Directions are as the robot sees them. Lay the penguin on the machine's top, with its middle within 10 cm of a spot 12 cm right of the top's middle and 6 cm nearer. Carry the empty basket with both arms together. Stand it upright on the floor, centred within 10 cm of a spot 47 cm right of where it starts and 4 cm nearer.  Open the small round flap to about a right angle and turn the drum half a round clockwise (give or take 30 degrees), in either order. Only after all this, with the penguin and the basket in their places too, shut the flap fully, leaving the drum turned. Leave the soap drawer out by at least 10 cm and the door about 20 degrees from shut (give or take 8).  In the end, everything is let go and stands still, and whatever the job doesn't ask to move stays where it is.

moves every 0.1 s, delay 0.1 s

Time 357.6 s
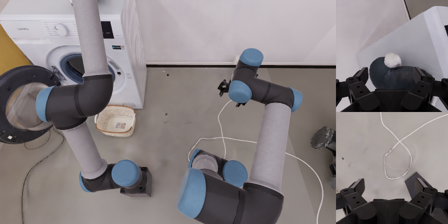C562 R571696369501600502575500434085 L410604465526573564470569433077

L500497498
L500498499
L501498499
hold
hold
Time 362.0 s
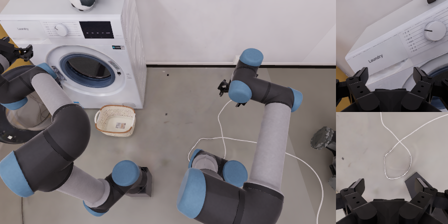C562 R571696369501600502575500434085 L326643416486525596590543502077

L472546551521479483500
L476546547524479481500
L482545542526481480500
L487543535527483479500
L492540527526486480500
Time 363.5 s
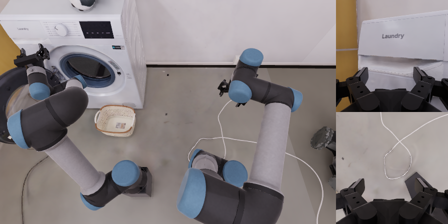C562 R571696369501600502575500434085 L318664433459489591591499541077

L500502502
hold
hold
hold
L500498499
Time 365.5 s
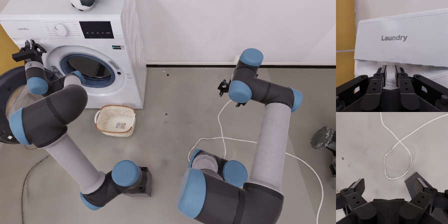C562 R571696369501600502575500434085 L314662440460489591591500541003

L495505513
L496505513
L496505512
L497505511
L497505510
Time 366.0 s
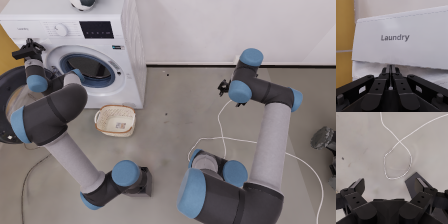C562 R571696369501600502575500434085 L312662443460489591591500541002

L498505509
L498505508
L499505506
L499502505
L500498504
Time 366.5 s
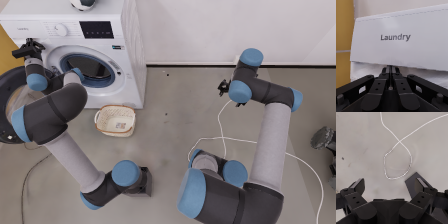C562 R571696369501600502575500434085 L312662445460489591591500541002

L500496504
L500494503
L501494502
L501494502
L501494501
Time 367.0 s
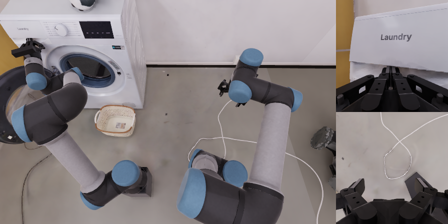C562 R571696369501600502575500434085 L311662445459490591591500541002

L502494501
L502494500
L502494500
L502494500
L502494500
L502494500
L502494500
L502494500
L502494500
L502494500
L502494494
L502493488
L502493485
L502493480
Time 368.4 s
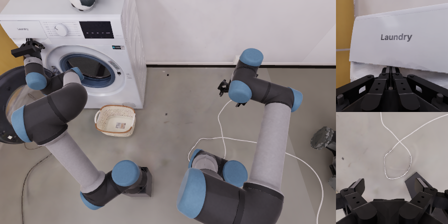C562 R571696369501600502575500434085 L311662444459491591591499541002

L501493477
L501493475
L501493473
L501493472
L501493472
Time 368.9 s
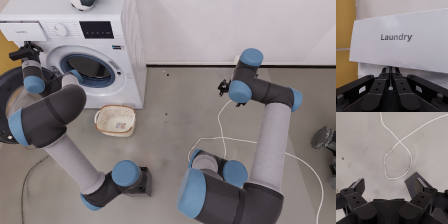C562 R571696369501600502575500434085 L311662438459491591591499541002

L502493472
L502492472
L502492472
L502492471
L502492471
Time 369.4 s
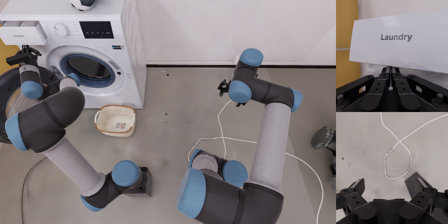C562 R571696369501600502575500434085 L311662431459491591591499541002

L502492471
L502492475
L502492475
L502492475
L502492473
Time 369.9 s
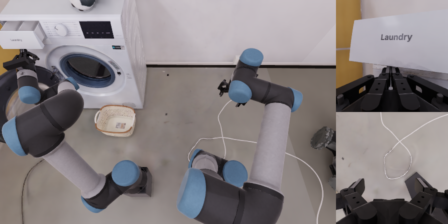C562 R571696369501600502575500434085 L311662424459492591591499541002

L502492472
L502492471
L502492475
L502497480
L502502486
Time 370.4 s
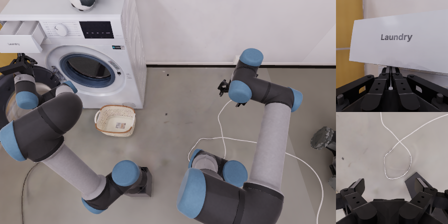C562 R571696369501600502575500434085 L311662417459491591591499541002

L502505490
L502509493
L502512495
L501513496
L500513494
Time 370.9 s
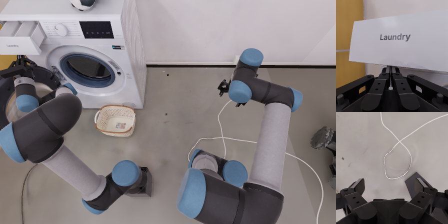C562 R571696369501600502575500434085 L312662415459489591591500541002

L499512492
L499512490
L498511490
L498510490
L499508490
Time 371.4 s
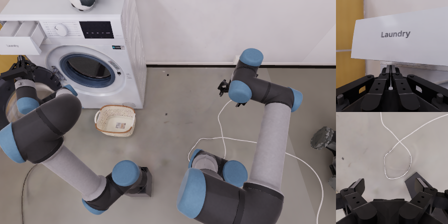C562 R571696369501600502575500434085 L312664413460489591591500541002

L499507490
L499507490
L499506491
L499506492
L499506493
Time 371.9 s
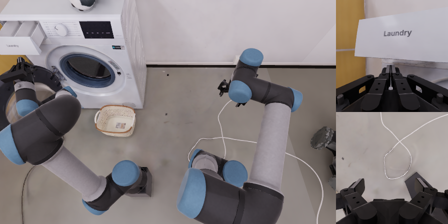C562 R571696369501600502575500434085 L312664410460489591591500541002

L499506493
L499506493
L499506494
L499506494
L499506494
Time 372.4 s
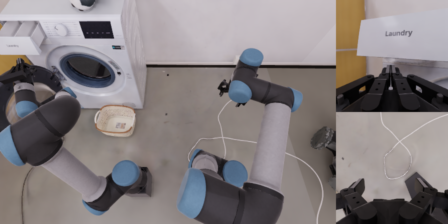C562 R571696369501600502575500434085 L312665409460489591591500541002

L499506494
L499505494
L499505494
L499505494
L499506494
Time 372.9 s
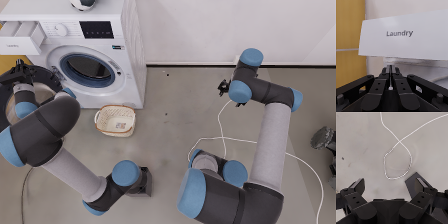C562 R571696369501600502575500434085 L312665408460489591591500541002

L499506495
L499506496
L499505497
L499505497
L499505498
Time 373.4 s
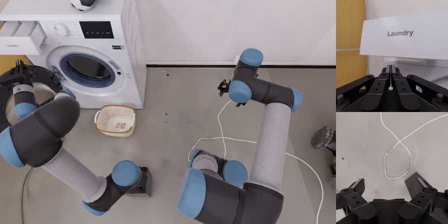C562 R571696369501600502575500434085 L312665407460489591591500541002

L500504498
L500503499
hold
hold
hold
